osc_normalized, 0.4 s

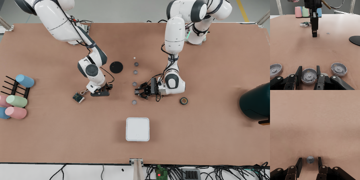R 484 -223 12, -2 -1 -100, 6 -100 1, 38. L 497 20 14, -2 -94 -34, -100 2 0, 35. Camera 855 22 1061, -33 -1 -94, -1 100 -1

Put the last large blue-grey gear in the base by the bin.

[0.000, 0.000, 0.000, 0.000, 0.000, 0.000, 0.14, -0.003, -0.002, 0.000, 0.000, 0.000, 0.000, 0.99]
